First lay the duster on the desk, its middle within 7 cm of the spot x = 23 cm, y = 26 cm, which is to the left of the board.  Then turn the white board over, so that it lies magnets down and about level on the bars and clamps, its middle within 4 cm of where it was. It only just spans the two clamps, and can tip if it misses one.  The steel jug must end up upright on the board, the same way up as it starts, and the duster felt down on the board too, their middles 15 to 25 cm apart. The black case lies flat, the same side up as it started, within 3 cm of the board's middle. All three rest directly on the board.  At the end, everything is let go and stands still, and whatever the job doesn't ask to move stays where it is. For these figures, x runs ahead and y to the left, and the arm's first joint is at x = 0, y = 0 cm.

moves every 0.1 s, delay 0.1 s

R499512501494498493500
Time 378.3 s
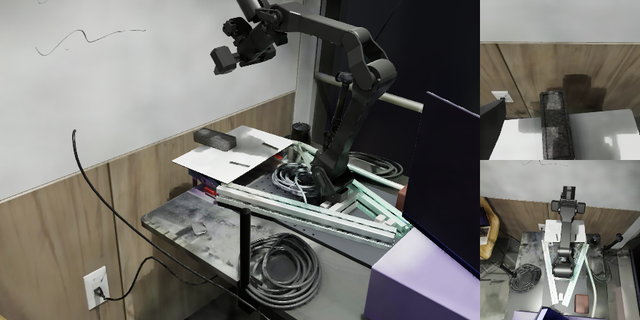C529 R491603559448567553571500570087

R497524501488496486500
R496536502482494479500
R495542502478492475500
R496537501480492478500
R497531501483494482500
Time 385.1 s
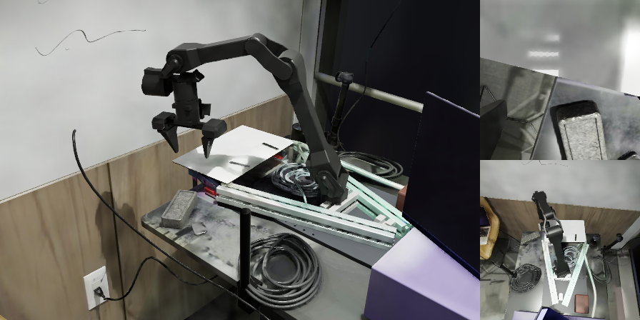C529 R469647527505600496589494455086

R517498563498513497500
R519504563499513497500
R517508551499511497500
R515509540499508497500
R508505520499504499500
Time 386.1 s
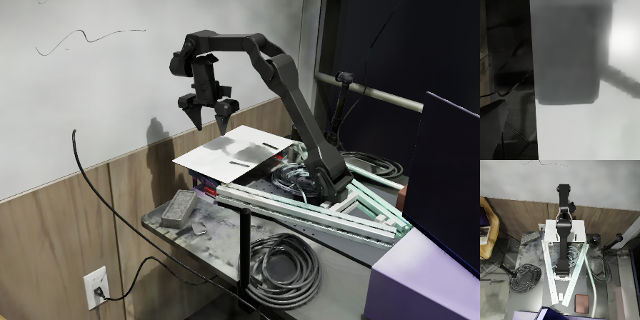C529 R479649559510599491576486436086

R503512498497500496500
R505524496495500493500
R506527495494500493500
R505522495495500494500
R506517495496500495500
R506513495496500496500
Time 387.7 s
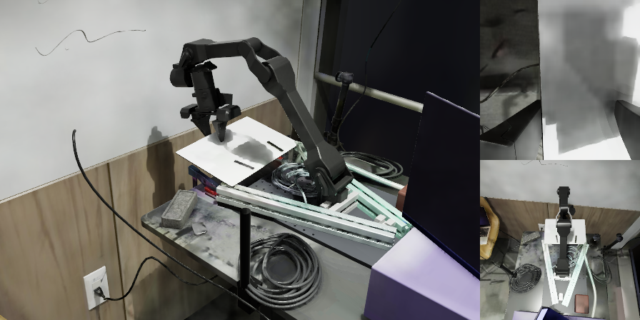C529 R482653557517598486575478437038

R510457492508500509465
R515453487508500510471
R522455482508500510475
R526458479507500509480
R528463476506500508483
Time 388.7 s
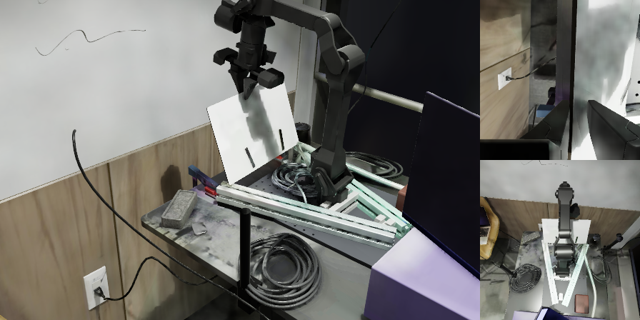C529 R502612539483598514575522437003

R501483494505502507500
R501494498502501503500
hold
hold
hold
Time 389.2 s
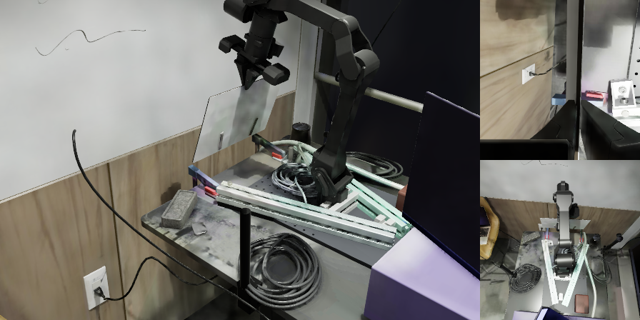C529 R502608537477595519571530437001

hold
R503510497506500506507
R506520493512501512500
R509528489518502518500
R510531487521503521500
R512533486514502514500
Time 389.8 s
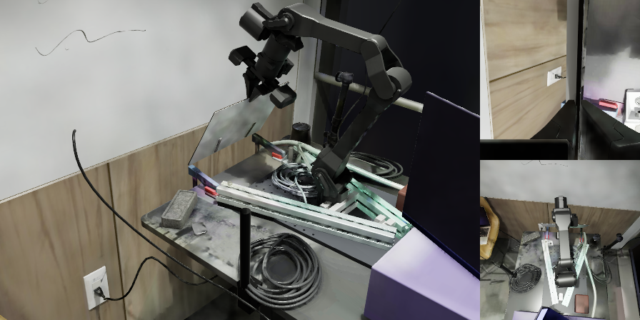C529 R505617534461585536563553444001

R513531488507501507500
R514527487502500502500
R516531485499500498500
R517536485494500494500
R517541485491500490500
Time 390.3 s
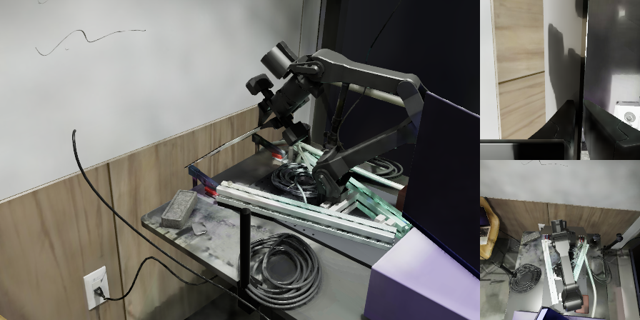C529 R512632527455578545558563448003

R509543492491500490507
R502545497492499491500
R497539503495500494507
R493533505498500497500
R494526505
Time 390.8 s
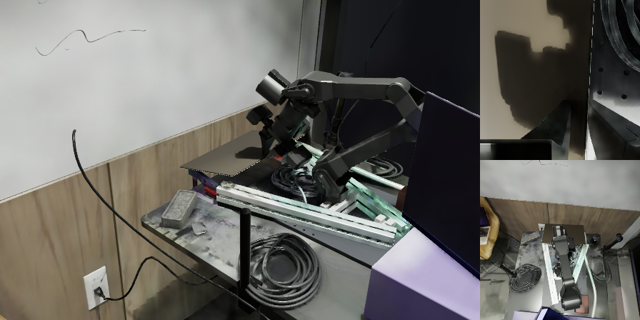C529 R515651525465587535564550442008

R496521503
R499511501499500500540
R500504500499500500540
R501501500500500500538
R500501499500499500516
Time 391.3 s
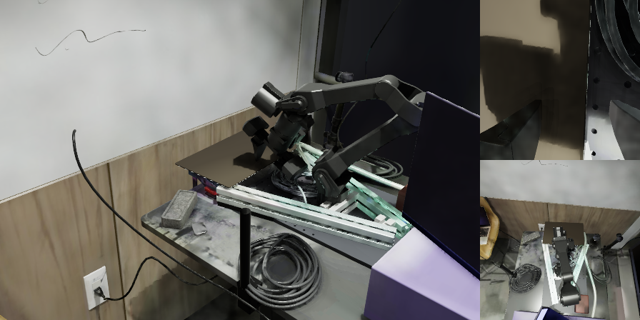C529 R514658526467588534565548441049

hold
hold
hold
R501489497496497497511
R504477494491495494511
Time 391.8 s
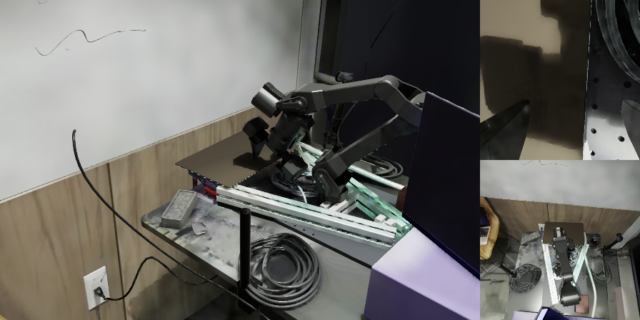C529 R514658526467588534566547441060

R494476492493483490513
R487485489497472486507
R480487489500466486500
R480488488500465486500
R471492484498471487500
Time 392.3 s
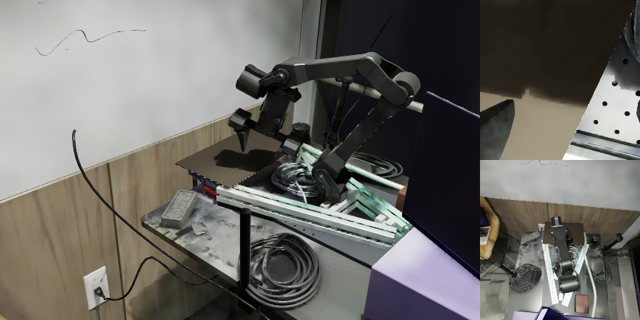C529 R509648522477596515591527470076

R463495479497478488500
R454501473497496492500
R449505470497509496500
R447509469496515497500
R447510470496515497500
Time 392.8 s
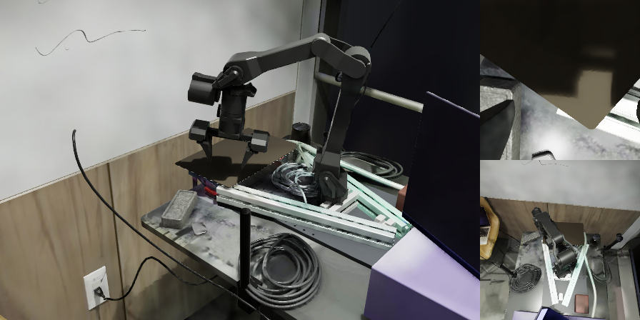C529 R488648509489599507598512483076

R449516470496508495500
R451520471495503494500
R462521478496498494500
R471518482496495494500
R485510491498497497500
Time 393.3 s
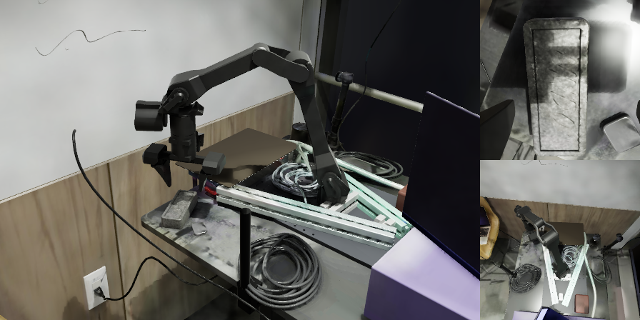C529 R465657496499600501597501475076

R495503498
hold
hold
hold
R500511500
R499523499
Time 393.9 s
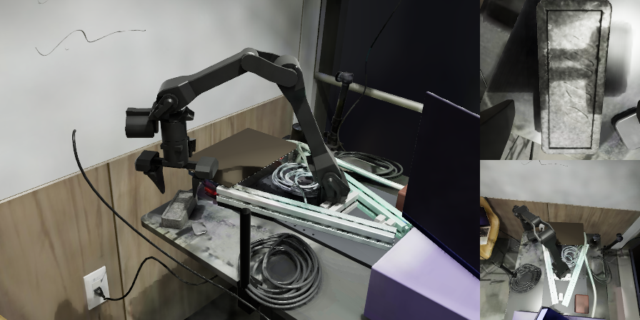C529 R463660495501600500597499477076

R499530499
R498530499
R500518500
R500507500
hold
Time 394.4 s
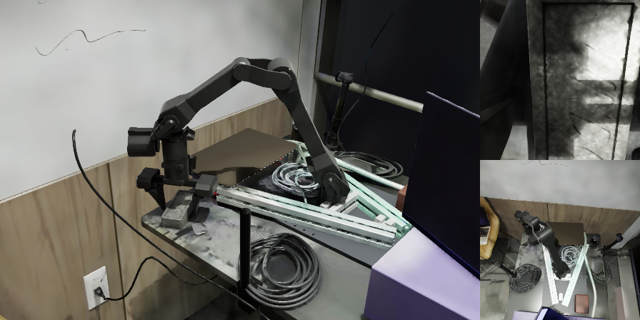C529 R462671495500600500597500477076

hold
hold
hold
R500500501500500499460
R499499500500500500460
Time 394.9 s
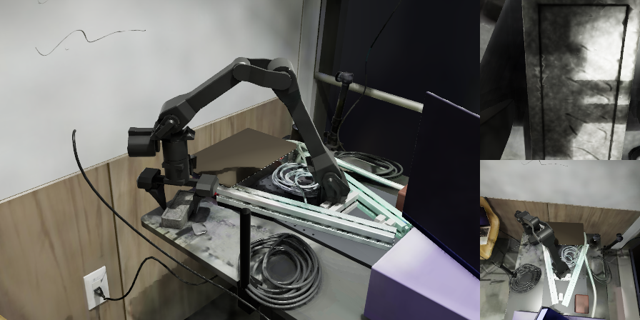C529 R462671495501600500597499477069

R500499500500500500473
R501500500500500500489
R501501500500500500490
R500500499500500500490
R502485501
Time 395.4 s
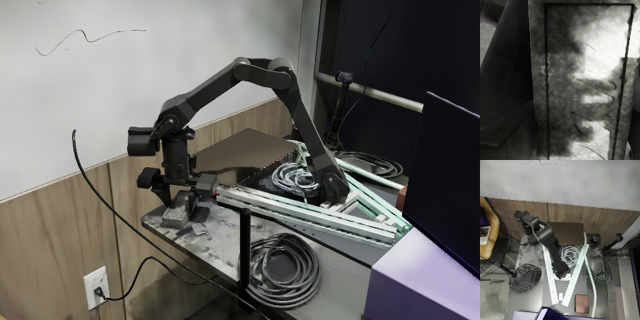C529 R462671495501600500597499477045

R502471503
R504454506500498500490
R506445509500496500490
R514459519500484500490
R520478529500473500490
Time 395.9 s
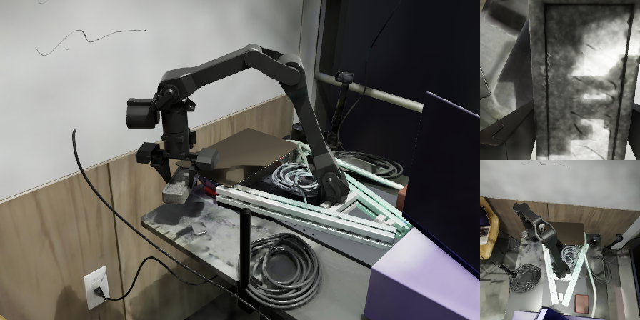C529 R464653498501600500598499481045

R522493535500465499490
R522498536500463500490
R523500536500463500490
R523500537500463500490
R523499537500463499490
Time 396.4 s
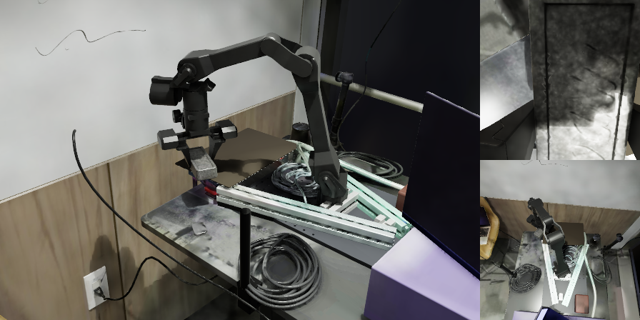C529 R475649515502600498592499540045

R523499536500463499490
R517509527500476500490
R511520518500487500490
R505520509500497500490
R501515504
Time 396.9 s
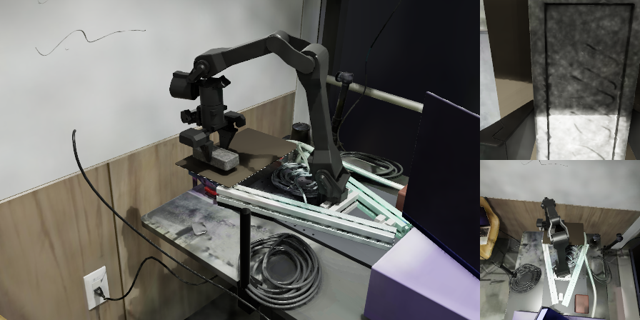C529 R484653529504600497567500574045

R500507500500500500532
R500502499500500500532
R500499500500500500523
hold
hold
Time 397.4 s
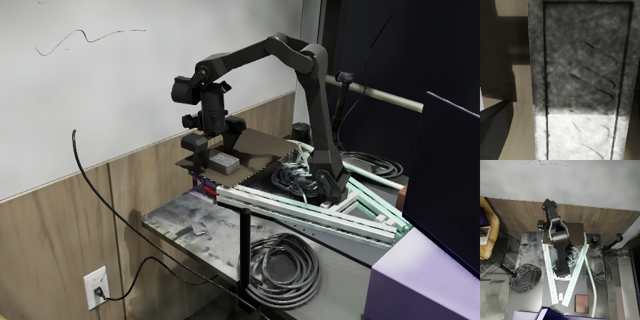C529 R484656529504600497566500575077

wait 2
R500489497
R499476494
R496476476
R494483459501501501500
R492495446500502501490
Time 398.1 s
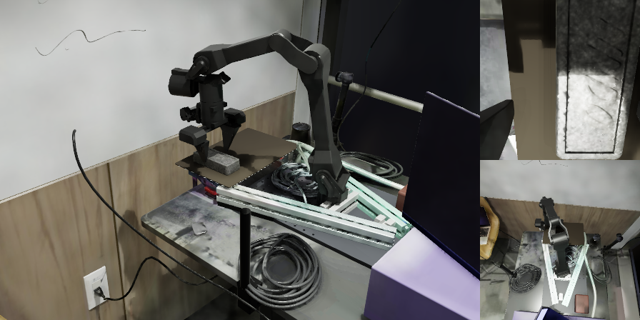C529 R483649523504600497566500575077

R491500441500502501490
R491507439
R491509439501501501500
R491519444
R491528448500502501500
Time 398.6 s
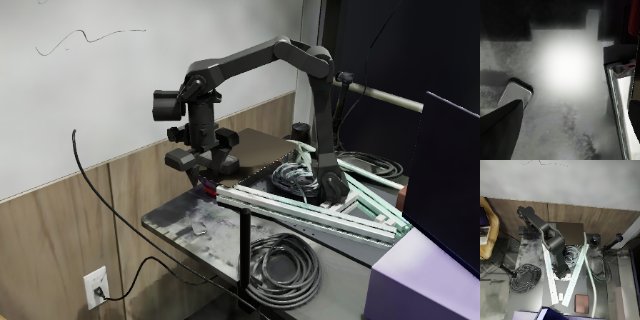C529 R478651494502600499568499573065

R494529460
R496526471
R497514486
R499505496
hold
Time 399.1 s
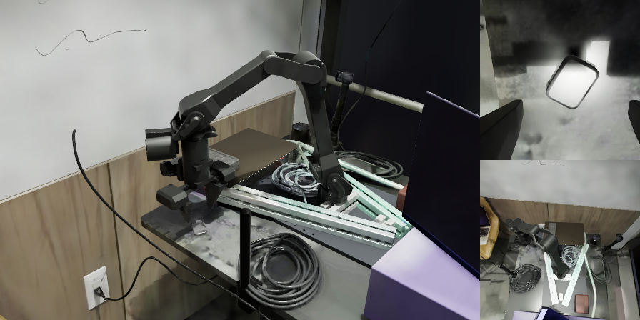C529 R476662478501600499569500572065

hold
hold
hold
R500502500500507500500
R499504500500513500500
R499508500500521500491
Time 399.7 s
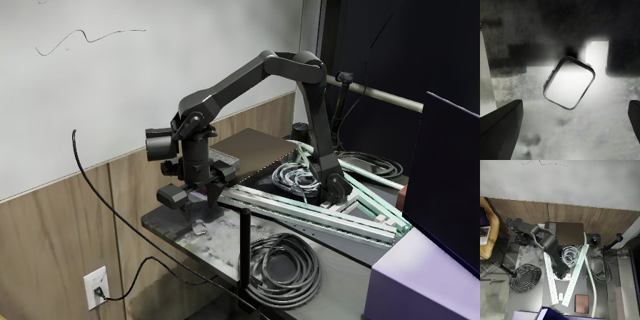C529 R476662479501600500573499569065

R499511499500525500491
R499512499499527499500
R499513499499527499500
R500517500499517499500
R500520500500507500500
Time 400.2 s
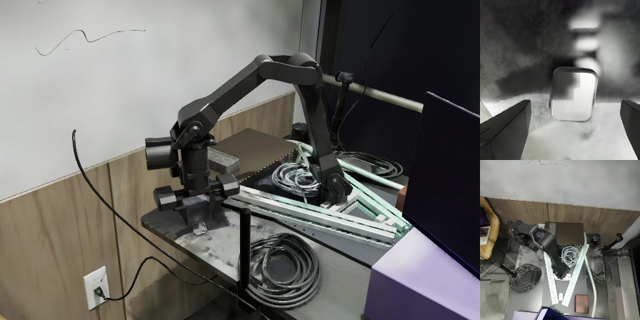C529 R475668478502600500594498533055

R500513500
R500505500
hold
hold
hold
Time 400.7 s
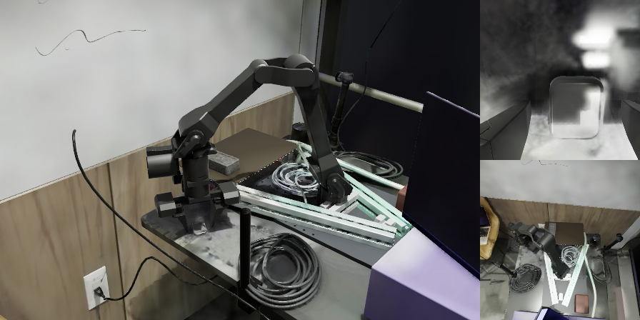C529 R476672478502600500595499530055

hold
R499500499500501500460
R501500500500503500460
R500499500500502500473
R501500500500501500488
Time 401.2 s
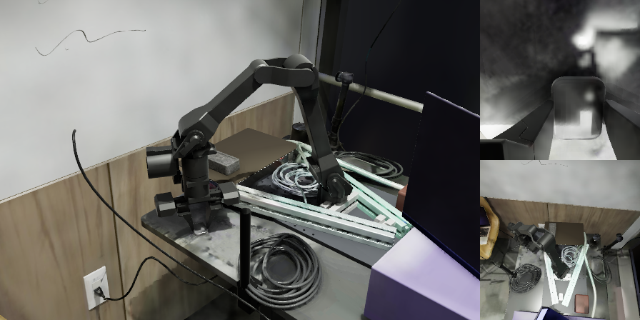C529 R475672478501600500596499528027

R500499500500500500489
R501500500500500500489
R501484501
R502468502
R503449506
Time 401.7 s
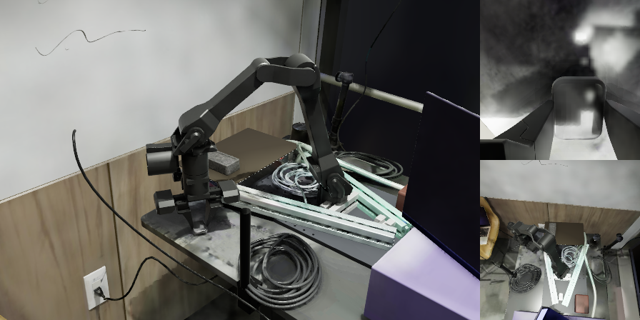C529 R475668478501600500596499528026

R505439509
R511452529500494500490
R518472548500488500490
R522490562500485499490
R523496564500485499490
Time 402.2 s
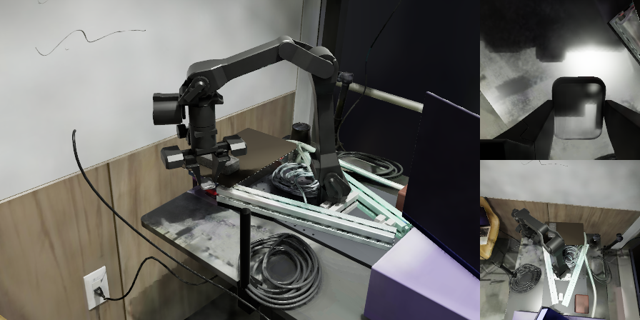C529 R480647493502600499593499538026

R524501563500484499490
R523500564500484500490
R524500564500483499490
R523500564500483499490
R523501563500484499490
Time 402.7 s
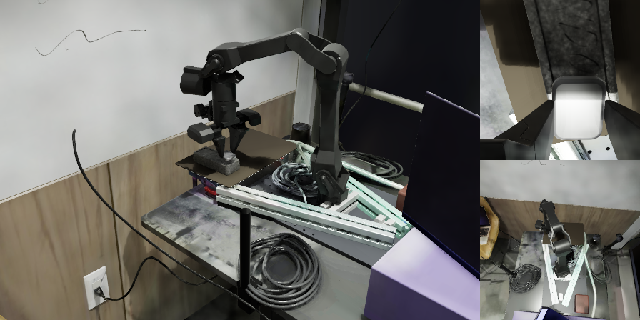C529 R492647525503600498579499562026

R522503562499484499490
R515516543499490500490
R508529524500496500490
R503527508
R501518503
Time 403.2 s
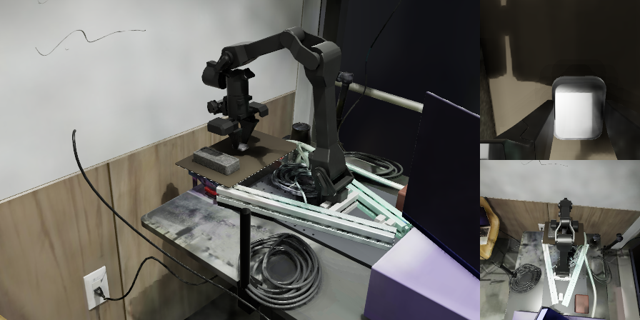C529 R499654546504600496566500575026

R499507502500500501531
R501503500500500500531
R500500500500500500523
hold
hold
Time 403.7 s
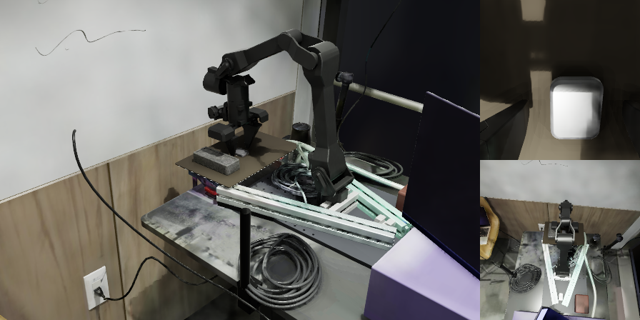C529 R500657546504600496566500575058

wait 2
R501487500
R503473501
R514469510501490500500
R524472518501481500500
R534485528501471501509
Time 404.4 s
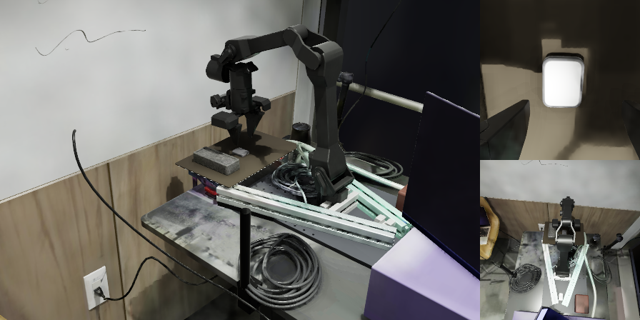C529 R503648549504600496560501580057

R541495533501465501509
R545502535501462500511
R544502535501461500500
R545501535501462499509
R545501535501463499506
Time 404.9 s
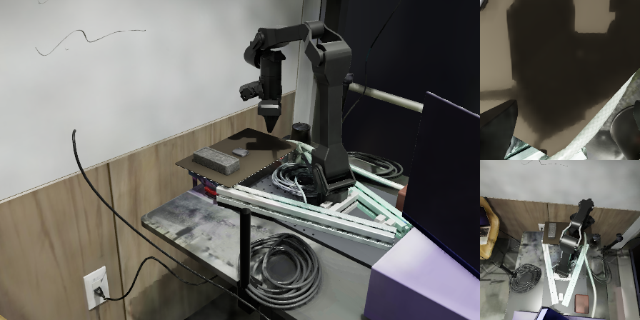C529 R523646565502600498503502600073

R543500534501463500512
R543500534501463500509
R534499528501470500500
R527500521500477500500
R513500511500489500500
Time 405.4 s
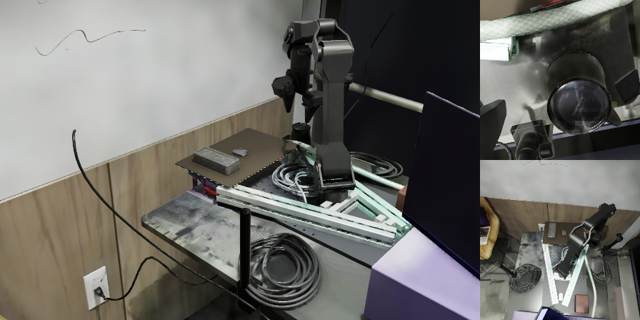C529 R543647581501600499446501584086

R504500504500496500500
hold
hold
hold
hold
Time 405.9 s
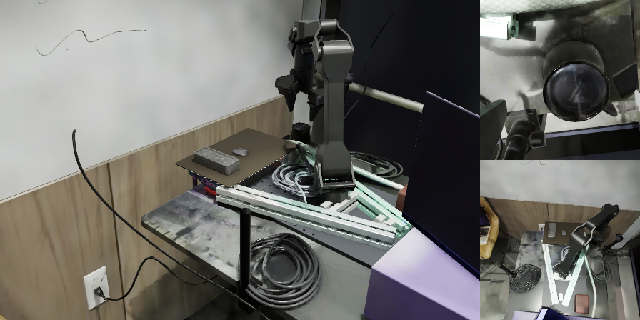C529 R545647583500600499442501581086

R502511503500496500500
R503522506500491500500
R502528506500492500500
R501527504500496500500
R500527501
R500527500
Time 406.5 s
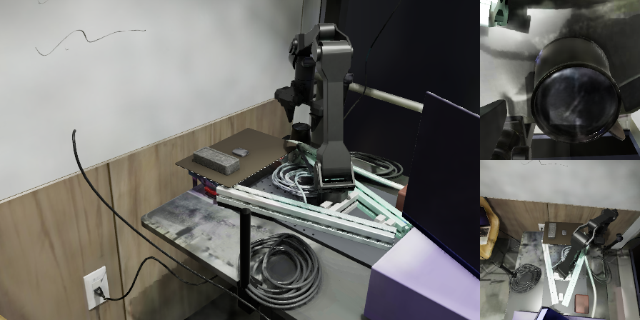C529 R546657584500600499434501575086

R500516500
R500505500
hold
hold
hold
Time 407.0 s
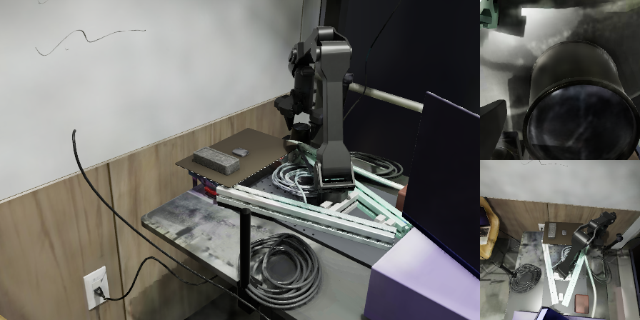C529 R546663584500600498434501575086

hold
R500500500500500500460
R500500500500500500460
R500500501500500500473
R500500500500500500487
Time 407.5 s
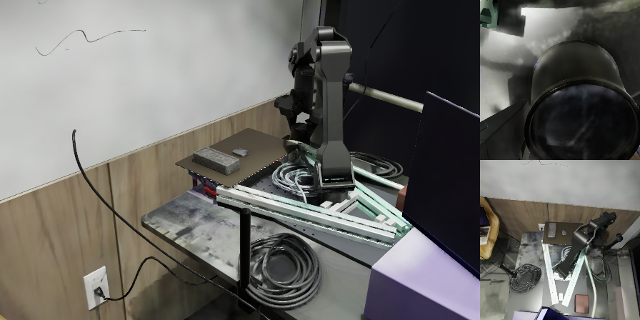C529 R546663584500600499434501575058

R500500500500500500487
R500500500500500500487
R499485498
R498468497
R488453492
R480446486
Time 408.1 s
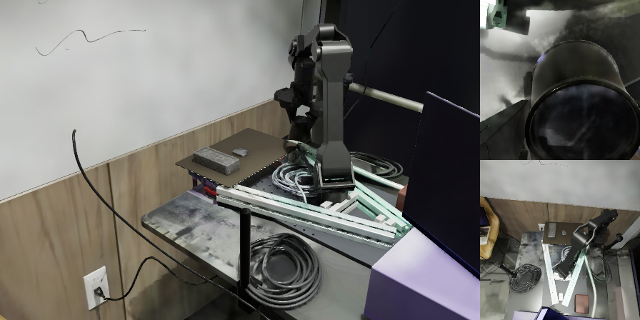C529 R545655584500600499434501575058

R463463475499500499490
R450483468
R443496463498500499490
R443496464
R457507473498501499490
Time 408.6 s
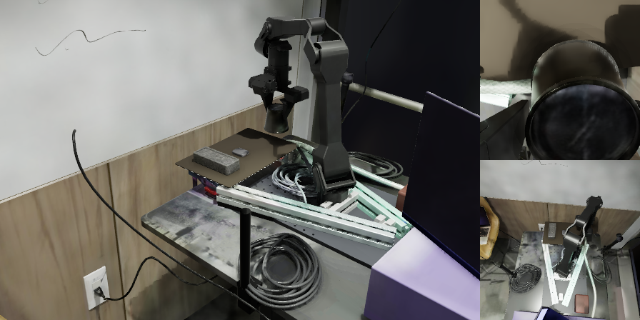C529 R523642570502600498434503575058

R471517482
R488519492
R495516498
R500508500500500500529
R500502500500500500529
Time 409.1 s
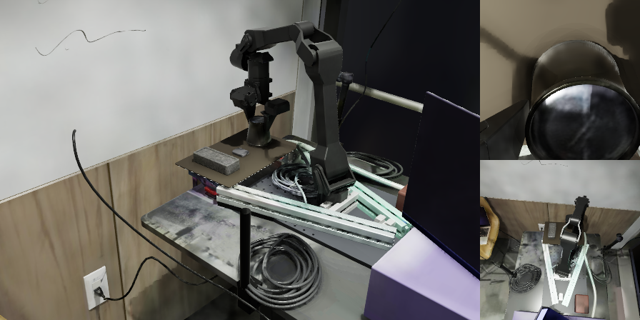C529 R513648564503600496435505576061

R500500500500500500523
hold
hold
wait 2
R500485500
R500471499
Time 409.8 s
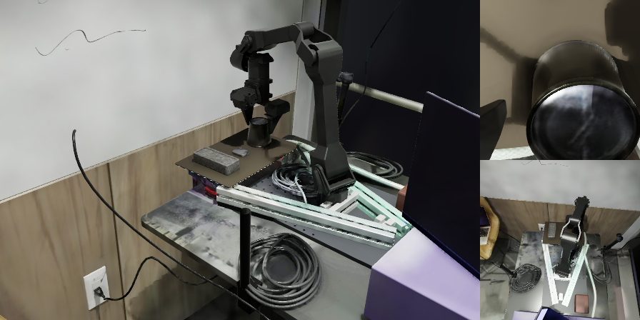C529 R513647564503600496435505576086

R498454496502500501500
R495444493504500502500
R492449491507500505500
R490461490509499507500
R494481494506499505500
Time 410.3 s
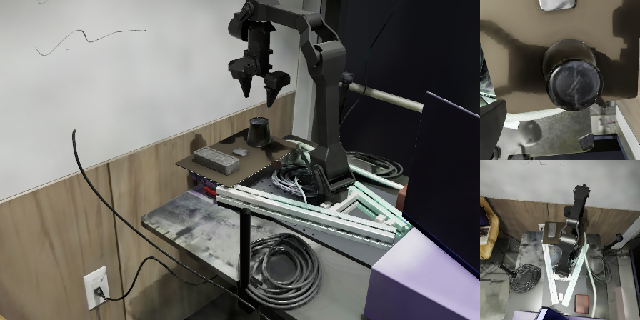C529 R511625561499600503434497576086

R498494499502500502500
hold
hold
hold
hold
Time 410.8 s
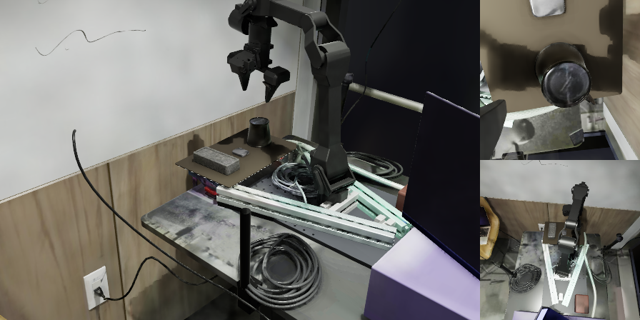C529 R510622560496600507435492575086

hold
hold
hold
hold
hold
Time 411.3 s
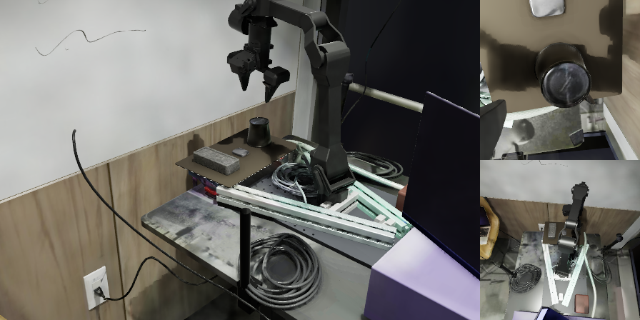C529 R510622560496600507435492575086

hold
hold
hold
hold
hold
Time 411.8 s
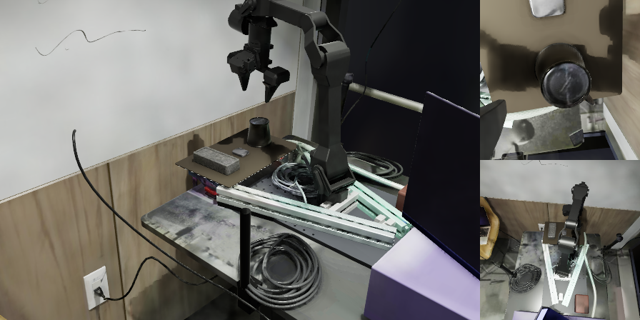C529 R510622560496600507435492575086

done
